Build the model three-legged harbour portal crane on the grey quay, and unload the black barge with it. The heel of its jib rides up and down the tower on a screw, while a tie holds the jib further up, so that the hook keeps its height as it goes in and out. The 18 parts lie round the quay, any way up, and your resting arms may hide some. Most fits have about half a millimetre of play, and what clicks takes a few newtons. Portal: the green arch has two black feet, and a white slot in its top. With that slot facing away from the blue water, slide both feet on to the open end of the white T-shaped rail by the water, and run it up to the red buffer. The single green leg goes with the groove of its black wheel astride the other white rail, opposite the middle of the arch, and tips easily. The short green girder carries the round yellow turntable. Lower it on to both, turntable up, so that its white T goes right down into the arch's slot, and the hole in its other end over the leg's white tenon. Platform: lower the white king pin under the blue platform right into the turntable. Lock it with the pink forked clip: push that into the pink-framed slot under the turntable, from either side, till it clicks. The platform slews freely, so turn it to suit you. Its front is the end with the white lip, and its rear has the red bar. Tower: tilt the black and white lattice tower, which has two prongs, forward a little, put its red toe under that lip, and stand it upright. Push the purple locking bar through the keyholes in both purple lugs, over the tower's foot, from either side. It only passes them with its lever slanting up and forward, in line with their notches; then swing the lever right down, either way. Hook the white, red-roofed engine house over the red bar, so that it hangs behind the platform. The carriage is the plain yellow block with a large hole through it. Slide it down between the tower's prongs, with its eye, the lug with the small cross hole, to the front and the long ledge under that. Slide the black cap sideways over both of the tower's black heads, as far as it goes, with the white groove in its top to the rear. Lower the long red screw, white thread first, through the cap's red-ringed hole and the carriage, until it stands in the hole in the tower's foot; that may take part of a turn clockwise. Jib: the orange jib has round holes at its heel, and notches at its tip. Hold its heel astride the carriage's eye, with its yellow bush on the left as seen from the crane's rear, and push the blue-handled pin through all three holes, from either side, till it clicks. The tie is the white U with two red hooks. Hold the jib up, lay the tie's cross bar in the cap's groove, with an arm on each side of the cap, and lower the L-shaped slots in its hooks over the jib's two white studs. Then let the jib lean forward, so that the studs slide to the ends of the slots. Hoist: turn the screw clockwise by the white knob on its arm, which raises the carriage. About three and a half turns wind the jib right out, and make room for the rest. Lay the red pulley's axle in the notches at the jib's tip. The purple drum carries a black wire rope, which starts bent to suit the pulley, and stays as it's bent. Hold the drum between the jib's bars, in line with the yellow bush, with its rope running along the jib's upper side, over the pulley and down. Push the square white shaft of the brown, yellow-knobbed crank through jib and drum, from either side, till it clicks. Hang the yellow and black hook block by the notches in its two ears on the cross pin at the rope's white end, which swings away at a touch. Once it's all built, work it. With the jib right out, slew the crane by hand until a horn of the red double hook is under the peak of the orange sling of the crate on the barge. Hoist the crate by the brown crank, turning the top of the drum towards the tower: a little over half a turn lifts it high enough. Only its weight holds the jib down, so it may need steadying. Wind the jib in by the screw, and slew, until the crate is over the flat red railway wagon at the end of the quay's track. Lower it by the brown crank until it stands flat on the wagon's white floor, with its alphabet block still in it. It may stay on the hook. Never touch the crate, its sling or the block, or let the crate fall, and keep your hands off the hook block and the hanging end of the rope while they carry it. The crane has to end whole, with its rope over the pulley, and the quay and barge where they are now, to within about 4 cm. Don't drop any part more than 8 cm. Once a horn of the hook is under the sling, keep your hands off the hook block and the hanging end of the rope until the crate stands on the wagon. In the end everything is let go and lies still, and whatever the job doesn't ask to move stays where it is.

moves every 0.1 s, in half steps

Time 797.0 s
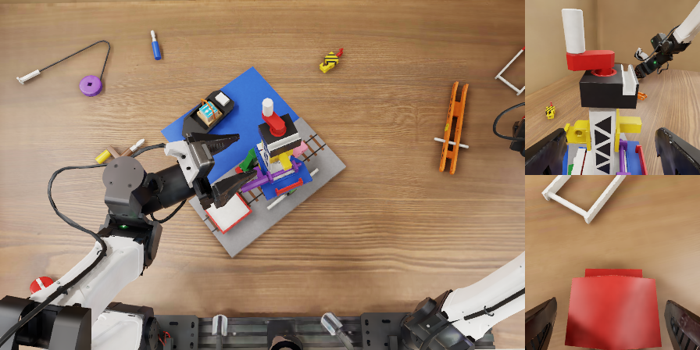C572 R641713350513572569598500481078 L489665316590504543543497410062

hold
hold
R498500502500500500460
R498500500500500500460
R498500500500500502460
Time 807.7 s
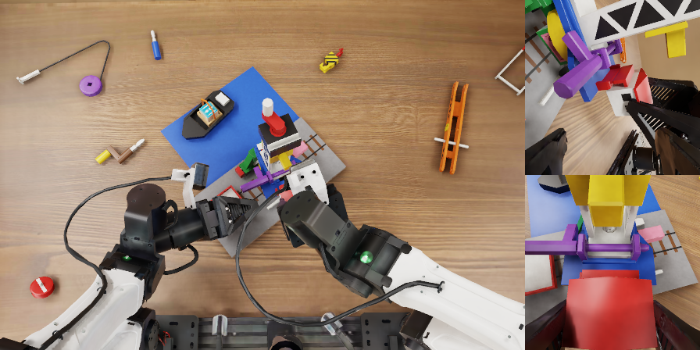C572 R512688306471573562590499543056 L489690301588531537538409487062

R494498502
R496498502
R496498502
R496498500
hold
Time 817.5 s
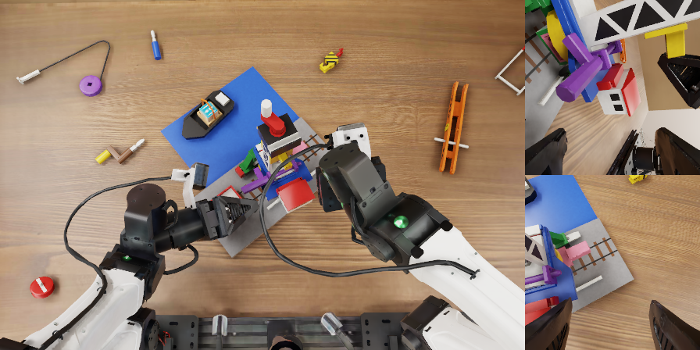C572 R531679317491577563598496519056 L490690301588531537538409487062

R539488539492508499500
R549490542490510499500
R563490551490514497500
R542490537492508499500
R541496541492506499500
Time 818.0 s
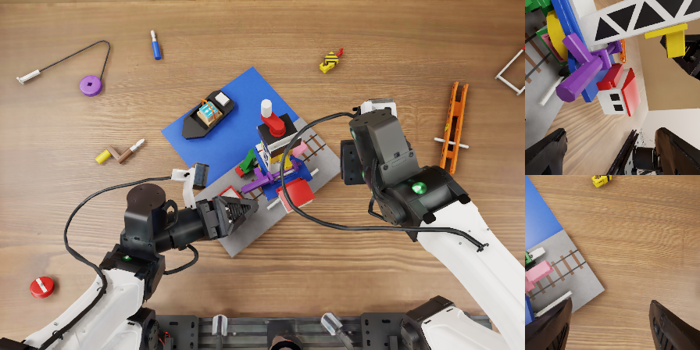C572 R542678326500580561600495508056 L490690301588531537538409487062

R547500547490508499500
R558504556490512499500
R539502541492508501500
R539504543492506501500
R542508553494508502500
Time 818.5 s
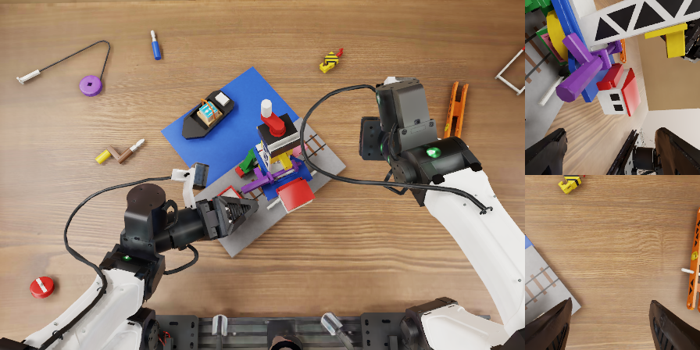C572 R553679335507582556600494498056 L490690301588531537538409487062

R554514564492510501500
R537512549494506502500
R539512547496504504500
R545514549498506504500
R558522558496508504500
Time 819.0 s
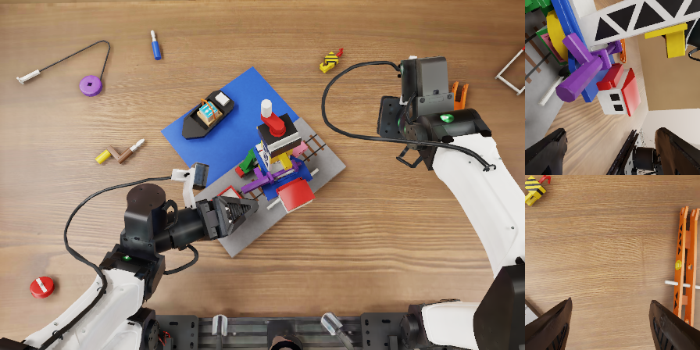C572 R563684345512585552599493489056 L490690301588531537538409487062

R543520543496504504500
R545520539498504504495
R551522542498504504495
R565528547498508504500
R548524535496504504500
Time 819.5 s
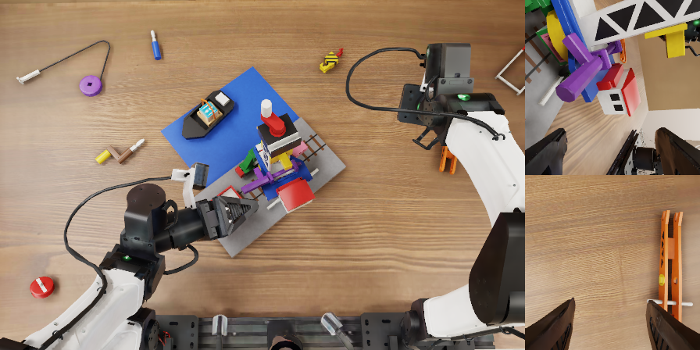C572 R574690352516586548598493481052 L490690301588531537538409487062

R550526532498504506500
R556526534500504506500
R570534537498506506500
R552528526496504504500
R550528524498502504500
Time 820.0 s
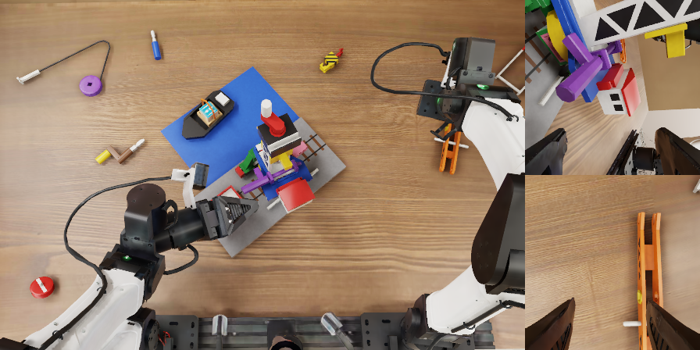C572 R586697357518587545597493475052 L490690301588531537538409487062

R558528526500504506500
R570534527500506506500
R557532520498504506500
R545528515498502506500
R539522517
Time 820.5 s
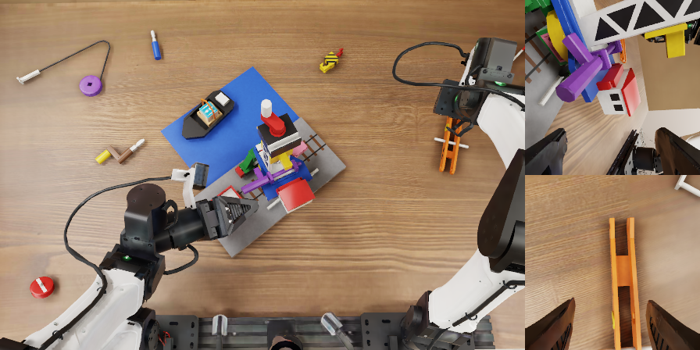C572 R597703359519588543595494470052 L490690301588531537538409487062

R539520515502500504500
R535520511500500504500
R529518510
R525514512500500504500
R523512512
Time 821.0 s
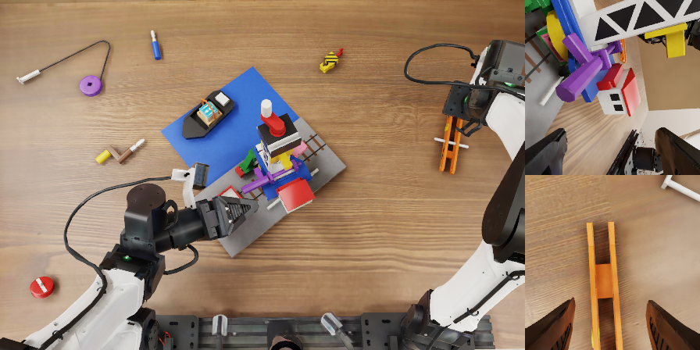C572 R603706360520589542594494468052 L490690301588531537538409486062

R521510512
R523510510502500504500
R523512510
R517510509
R511508509
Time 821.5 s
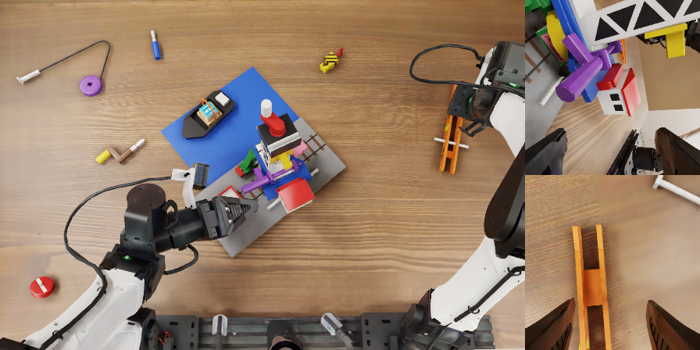C572 R605708360521589541594494466052 L490690301588531537538409486062

R509504509
R509502509
R506504506
R502502504
hold
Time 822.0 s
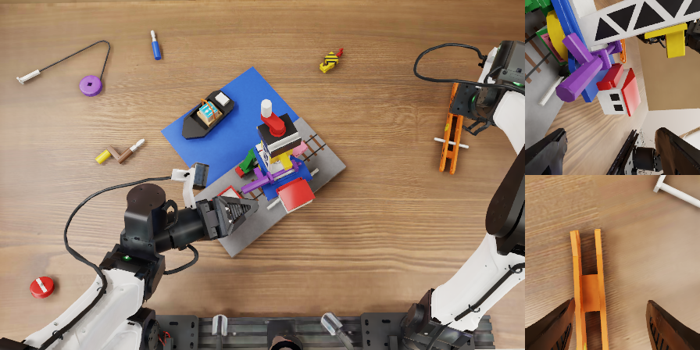C572 R606708361519589542594496467052 L490690301588531537538409486062

hold
hold
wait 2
R495466482496500504500
R490430467492500505500
R487396455494500506508
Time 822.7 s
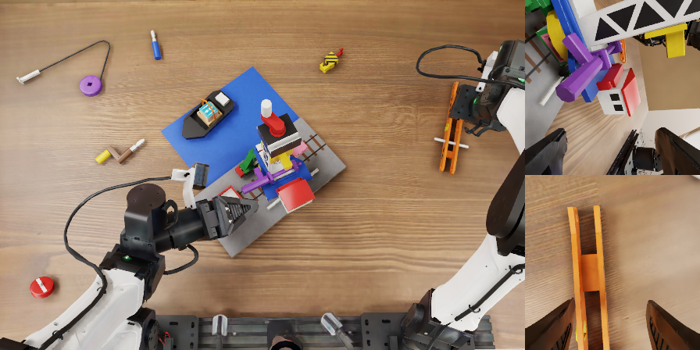C572 R605707356515593534595497468053 L490690301588531537538409486062

R487360461504500504508
R485350461508498503508
R481362453506498502500
R476380442502498504500
R475388434502500504500
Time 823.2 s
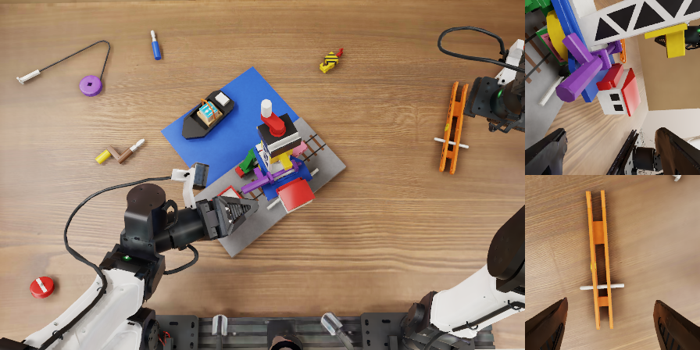C572 R601684345510595529595499468062 L490690301588531537538409486062

R483416459
R491444481508500501500
R496472494
R495484490
R497484492
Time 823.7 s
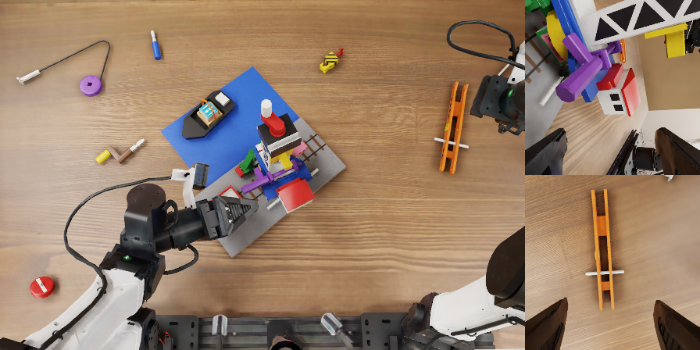C572 R600677342510595531595501468062 L490690301588531537538409486062

R497484492
R496484496
R498484496
R498488498
R498494498
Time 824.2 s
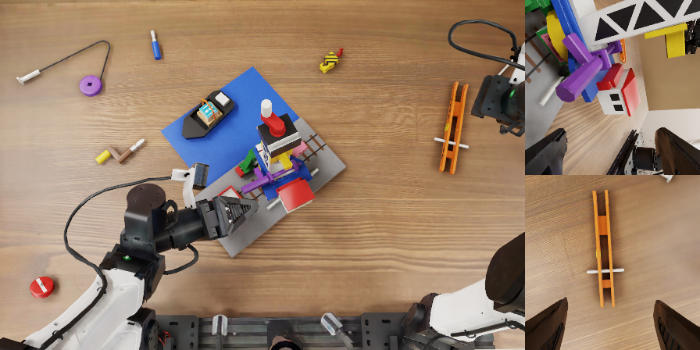C572 R600675341510594532595501468062 L490690301588531537538409486062

hold
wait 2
R499528514498498500494
R500554530496496502494
R499580542492494501500
R494582528488494503500
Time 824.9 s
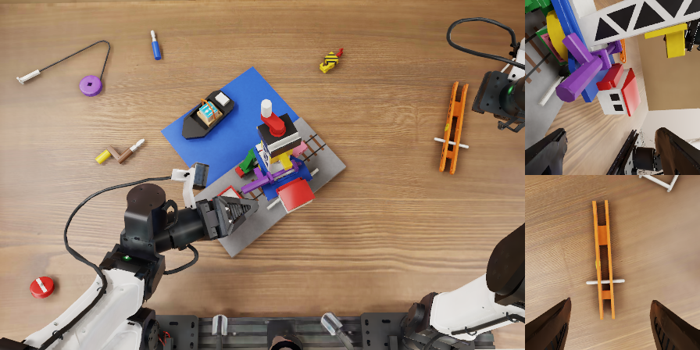C572 R601679345510594533595501468058 L490690301588531537538409486062

R492590524486494505494
R490592527488492503494
R488608527486490505500
R485598517484490505500
R481590509486492505500
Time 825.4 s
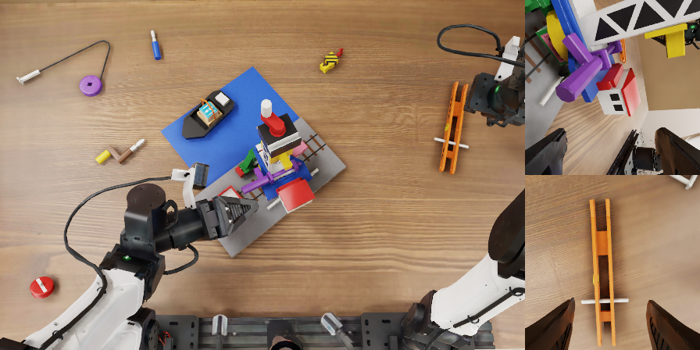C572 R602690351508595531595501470052 L490690301588531537538409486062

R481582507488492503500
R482582505486492505500
R480582499484492505500
R482574499488494505500
R482562501490494503500
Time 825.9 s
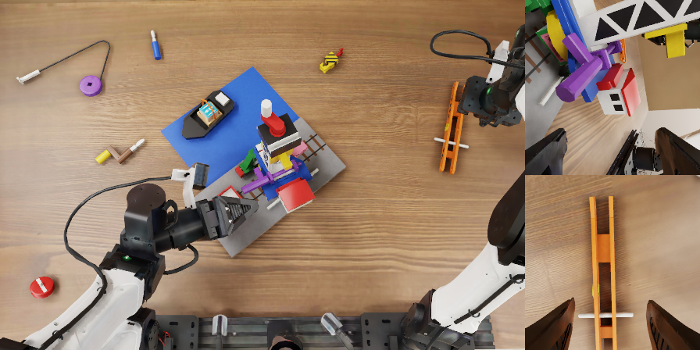C572 R602697354507595529596501472052 L490690301588531537538409486062

R480562497490494503500
R480564497488494503500
R480566495488494503500
R482566495488494503500
R482558493488494503500
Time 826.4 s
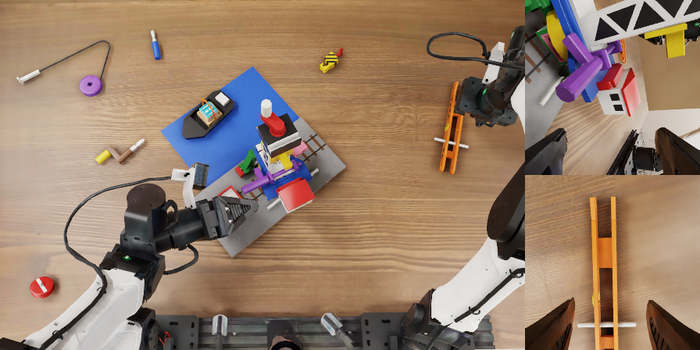C572 R602701355507596529596502472052 L490690301588531537538409486062

R481554489488494503500
R481548491490494503500
R481546491490494503500
R481548491490494503500
R483548491490496503500
R485540489490496503500
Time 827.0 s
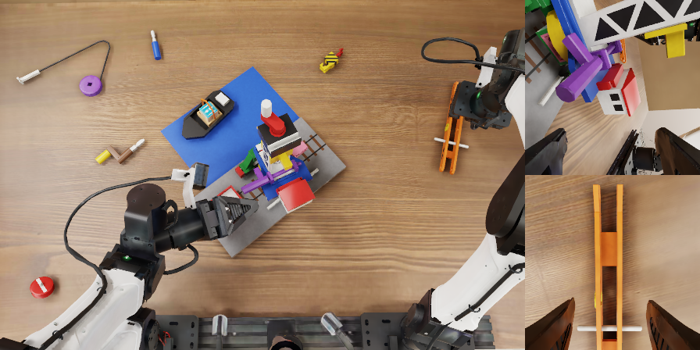C572 R600705354505597525597502474052 L490690301588531537538409486062

R492522493494498502500
R498506498
hold
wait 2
R502516504
R503530508502500496500
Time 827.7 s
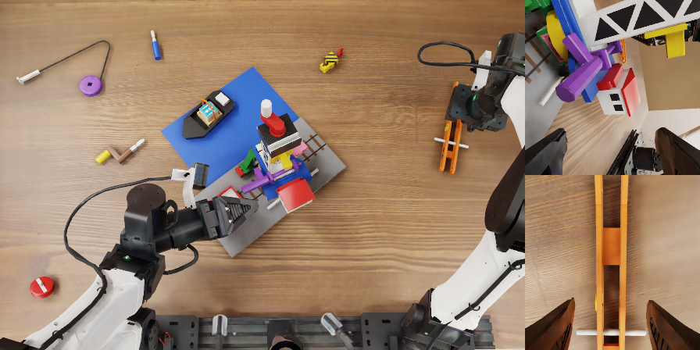C572 R600708355505597525597502475052 L490690301588531537538409486062

R502538506
R502538500
R504530500
R506522502
R504514500
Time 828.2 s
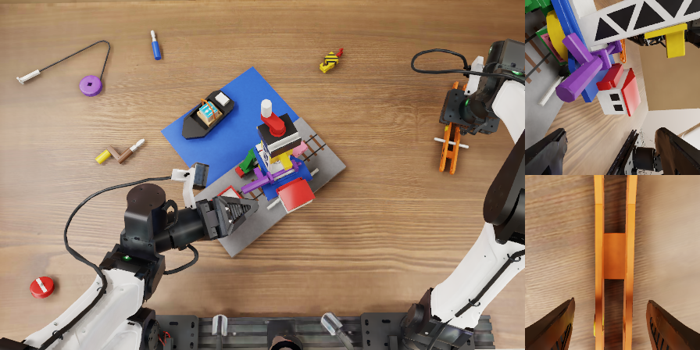C572 R600714356505597525597502475052 L490690301588531537538409486062

R506514500
R506514502
R506520502
R506520500
R504512498
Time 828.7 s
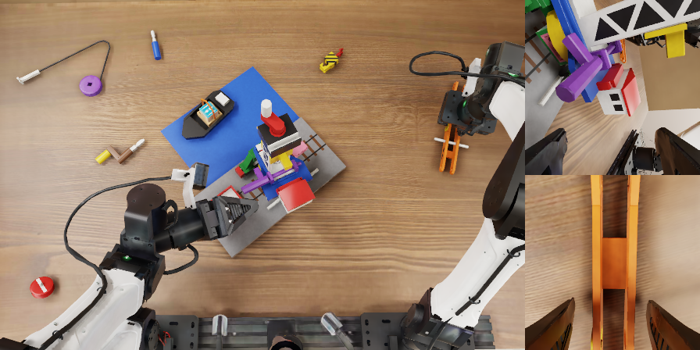C572 R600717357505597525597502475052 L490690301588531537538409486062

R504506498
R504502498
R504502498
R504502498
R504502498
R504502498
R504502500
R504502498
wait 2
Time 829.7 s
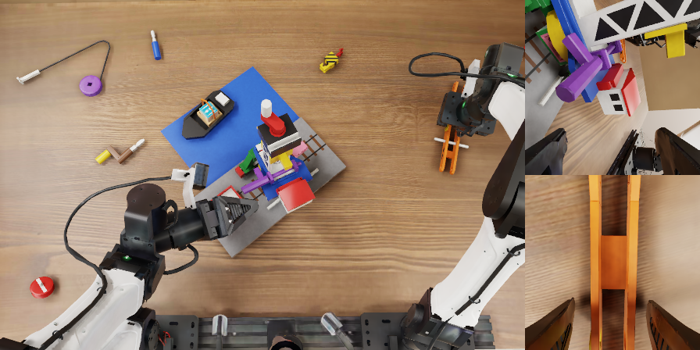C572 R600718356505597525597501475052 L490690301588531537538409486062

hold
hold
hold
R502498500500500500460
R500498500500500500460
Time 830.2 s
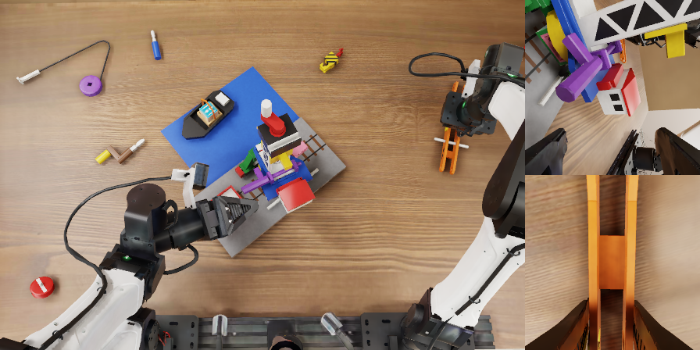C572 R600718356506597525597501475029 L490690301588531537538409486062

R500498502502500500470
R500498502502500500473
R500498500500500500473
R500498500500500500473
R500482500
R500464500
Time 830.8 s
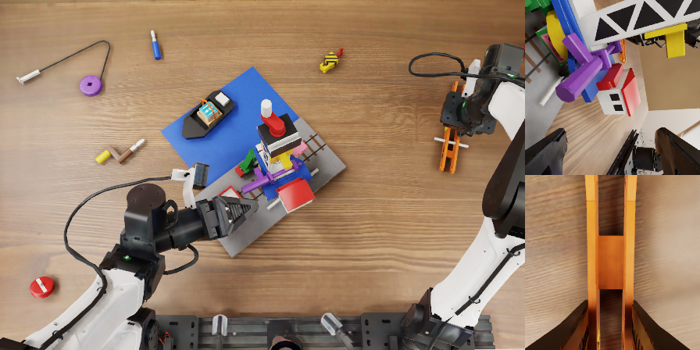C572 R600718356506597525597501475028 L490690301588531537538409486062

R500446500
R502430506
R505432514508500499490
R506438523512500497490
R506446525514500497490
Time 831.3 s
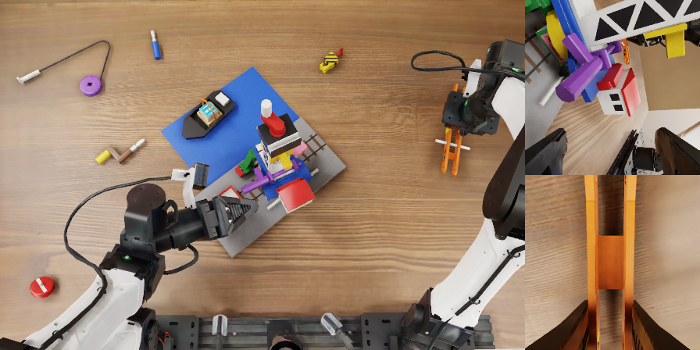C572 R600715354504598520597501475028 L490690301588531537538409486062

R507450521512500497490
R507450521512500497490
R507450521512500497490
R505456518510500497490
R503472510506500498490
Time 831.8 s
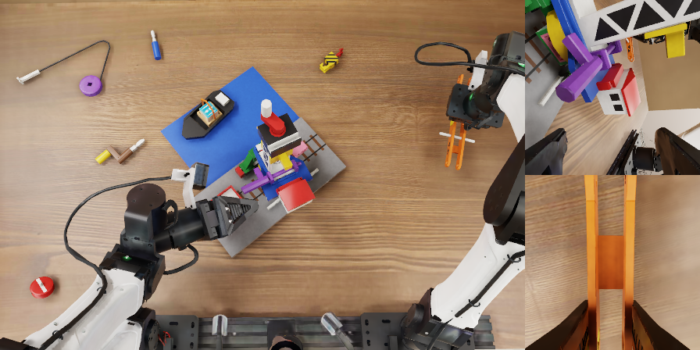C572 R600709357506597525597501475028 L490690301588531537538409486062

R500490502
hold
R498504498
R500504500
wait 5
R500504500
R500504498
R479502515506486500490
R458502531514472501490
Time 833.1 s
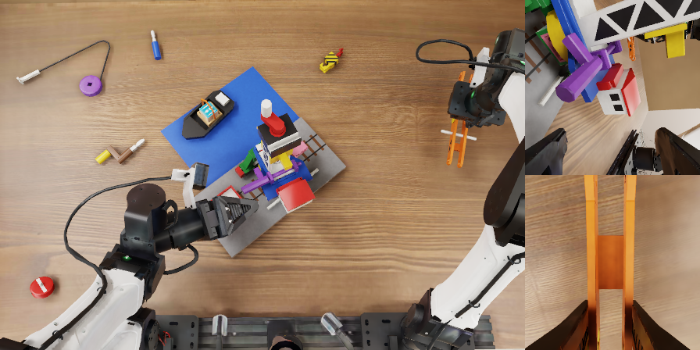C572 R600708358506596527597500477028 L490690301588531537538409486062

R441498542520460501490
R427502537518452503490
R424504527516450503490
R424500527518450501490
R422496523518450501490
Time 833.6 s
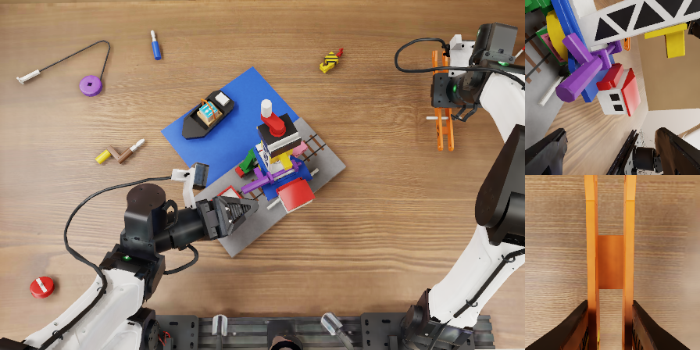C572 R589707368498591541600500504028 L490690301588531537538409486062

R420492522520448501490
R420486520522448500490
R421484518522448500490
R419480514524450498490
R417476514526450498490
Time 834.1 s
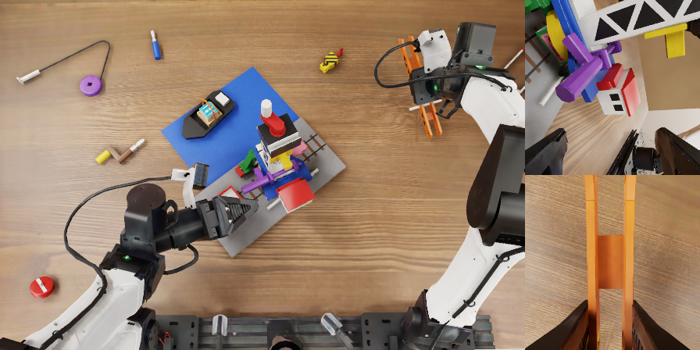C572 R576705375486584553594495533028 L490690301588531537538409486062

R417476508524450496490
R417476506524450496490
R417474504526450496490
R418474502526450496490
R418472498526450496490
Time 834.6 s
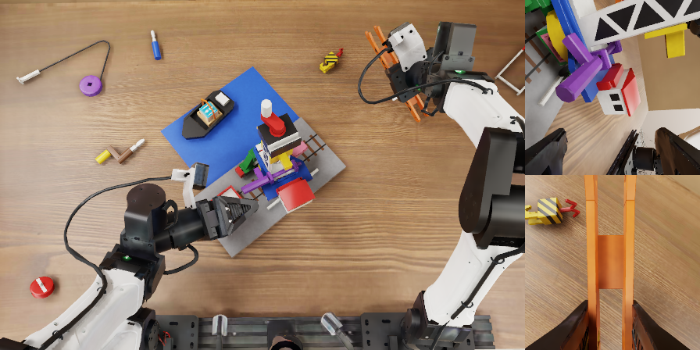C572 R563701380473575560581484556028 L490690301588531537538409486062

R418472494528452496490
R416470492528452494490
R417470488528452494490
R417468486530452494490
R419468482530452494490
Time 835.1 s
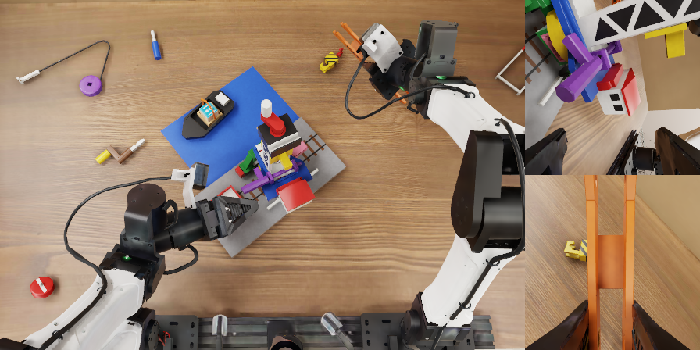C572 R549696381460565565562467571028 L490690301588531537538409486062

R419468478530454494490
R419468476530454494490
R420468472532454494490
R422468470533454492490
R422468464533456492490
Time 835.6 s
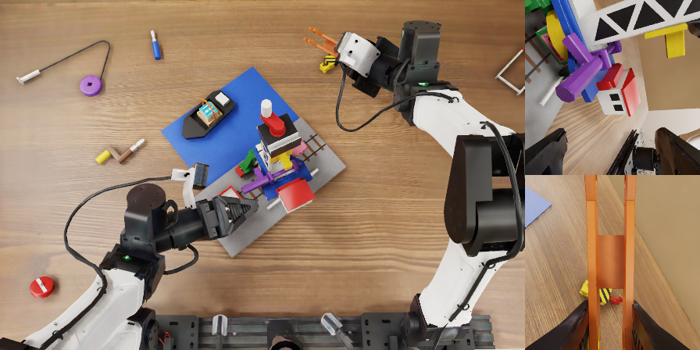C572 R536690380446554565541449576028 L490690301588531537538409486062

R424466465535456492490
R425466461534456494490
R427468459534456494490
R427468455534458494490
R427468451537458493490
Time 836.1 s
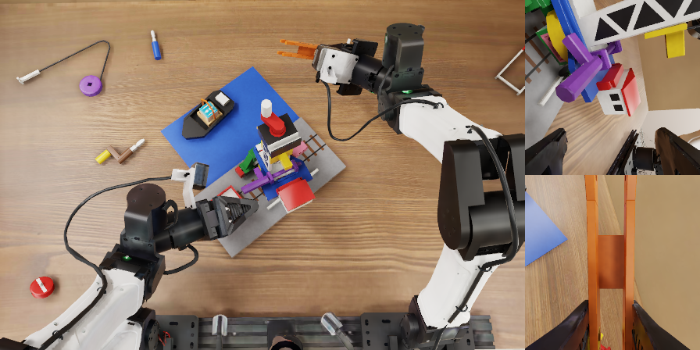C572 R522684377433542562520430569028 L490690301588531537538409486062

R449478458526468496490 L498482524488498497495
R470486468514478497490 L499462548476494494495
R486494475506488500490 L502448558476492492500
R491496479504492502490 L499434564477490488493
R491496479502494502490 L494436562471488488495
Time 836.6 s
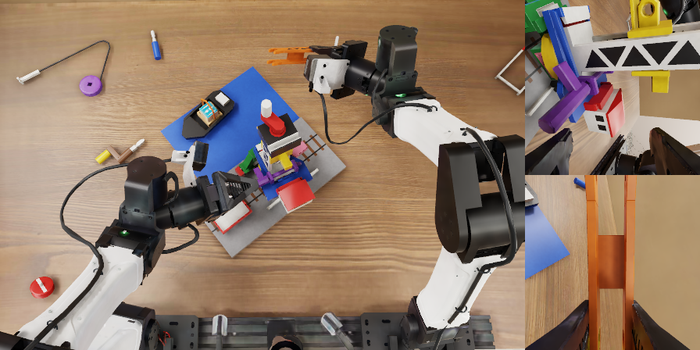C572 R518682374429538559512424564028 L490683309587535535536407503052

R491496481500494502490 L492442558473488490500
R493494485 L496440562475488488500
R495496490 L497442566471488488500
R496500494 L496448564471488490500
R496504496 L501452570473488490495
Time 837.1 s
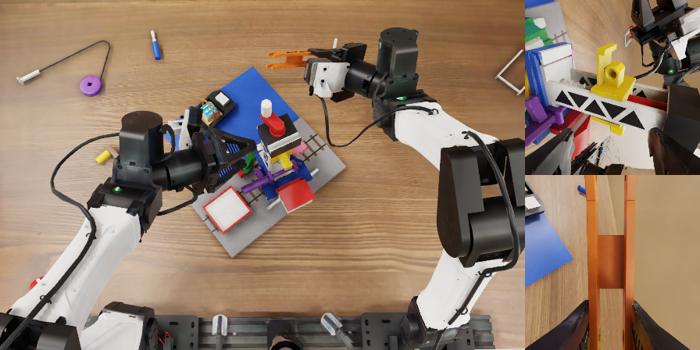C572 R517681372427537557511424564028 L490673321586537534531408524051

R498502500 L505458577475488490495
L508462583473488490500
L512472585472488492500
L516482587474488492500
L518492589474486492500
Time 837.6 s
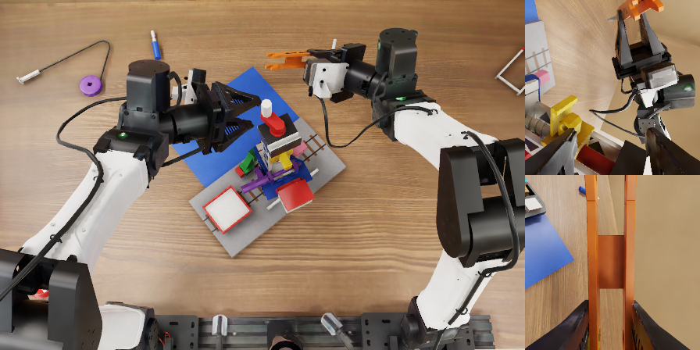C572 R517682372427537557511424564028 L492668338586538534524412540047

L510498561480488495500
L514504559480490497500
L517508567478490496500
L522512580478490496500
L516512559482490497500
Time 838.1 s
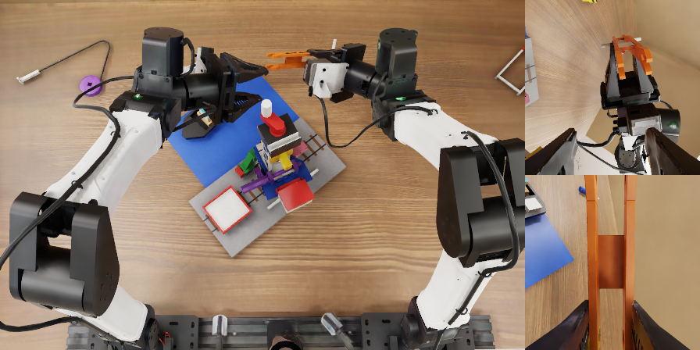C572 R517682372427537557511424564028 L495670352585540534519417552047

L513512549484490497500
L513510545486492497500
L513512545488492499500
L511514539488492499500
L510512531490494499500
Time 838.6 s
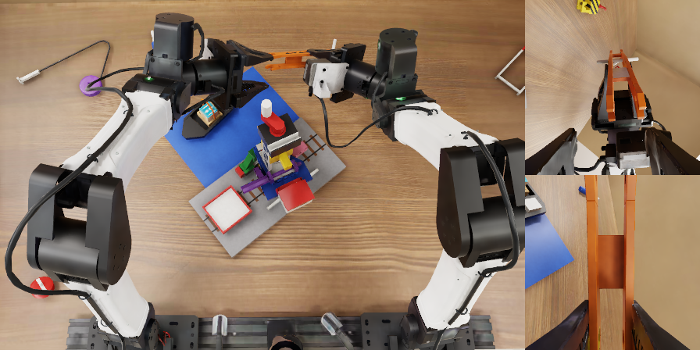C572 R517682372427537557511424564028 L498673359585541534515421559047

L508510527490494499500
L506508525492494499500
L506510525492496501500
L506510525492496501500
L506510525494496500500
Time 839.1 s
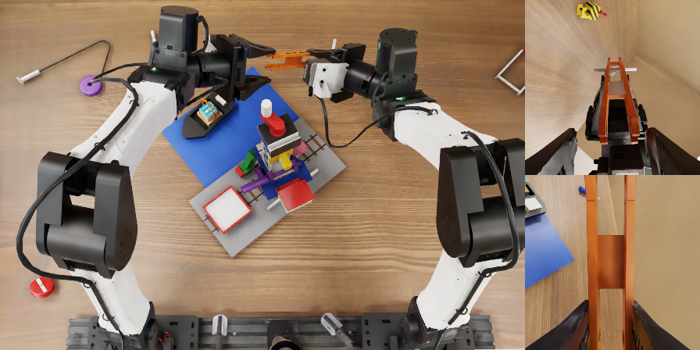C572 R517682372427537557511424564028 L499674363584542534513423562047

L505508516
L505506512
L503500510
L503500510
L503500510
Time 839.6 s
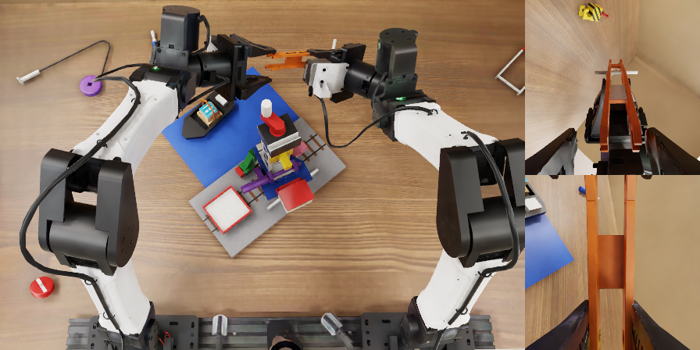C572 R517682372427537557511424564028 L499675364584542533512424564047

L503500510
L503500508
L502502504
hold
hold
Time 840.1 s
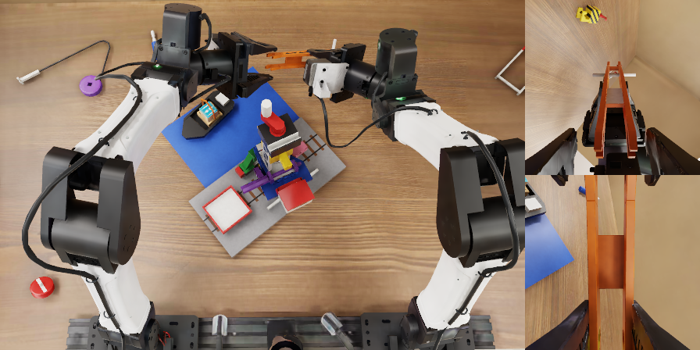C572 R517682372427537557511424564028 L499675365584542534512424564047

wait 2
L512506505
L523512510
L521512510
L518510507498498502500
L515506511
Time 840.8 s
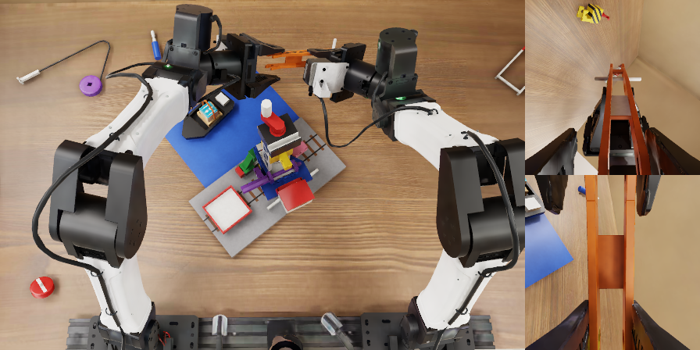C572 R517681372427537557511424564028 L503677366584543534513425565047

L515504511
L515506509
L514508507
L511508509
L511506509
